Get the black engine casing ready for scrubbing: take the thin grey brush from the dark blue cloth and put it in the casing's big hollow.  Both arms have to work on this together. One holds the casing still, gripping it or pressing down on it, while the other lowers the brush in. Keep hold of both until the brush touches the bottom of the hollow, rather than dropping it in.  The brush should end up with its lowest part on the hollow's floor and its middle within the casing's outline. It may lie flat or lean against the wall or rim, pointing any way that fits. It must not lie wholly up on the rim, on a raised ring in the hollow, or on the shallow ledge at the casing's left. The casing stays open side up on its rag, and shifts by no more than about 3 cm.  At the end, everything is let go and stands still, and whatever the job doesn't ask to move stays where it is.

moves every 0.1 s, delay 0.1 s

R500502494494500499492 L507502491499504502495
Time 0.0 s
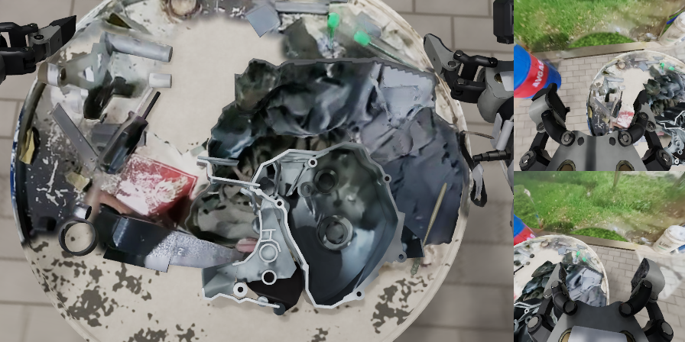C574 R561655338483531593598501518121e579674213 L440644334510558581599499488121e416659226

R500503488489500498493 L513505482498508504495
R499499485487500497487 L518507475497512505489e478496487
R498500484485499497490 L520508472497513506492e471492486
R498500483483499497485 L521509469497514508487
R500500483482500496489 L525511467497515507491
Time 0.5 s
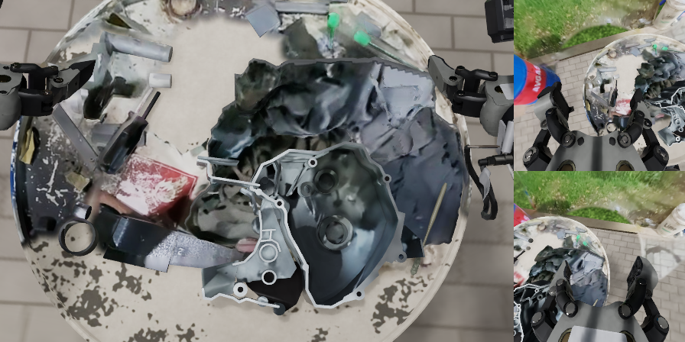C574 R561658330484554582598502518104e583670218 L447646323520562576595506471108e410658222

R499500482481499495483e578453530 L526512465496516507485e475489488
R499501481479499495488e619415531 L527512463496517508489e469483490
R515510477475502489483e609393531 L526513462496518510484
R522511476473506488488e572391530 L529513461496519509489
R523507480476509489481e538405526 L530514460496519508483e482485498
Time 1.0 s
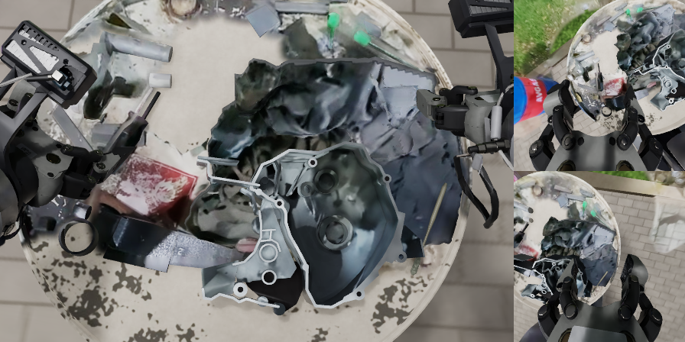C574 R557662317487585551598505517076e612641234 L463652303533571562578516440083e400653218

R515504481478509492486 L530515460496518508489e480481502
R510505481479510495480 L528516461496518509484
R506506481480511497486 L530516461496519509489
R503509481483512498478 L530516464496518508490e495487514
R501512480484514498484 L530516465496518508495e495483519
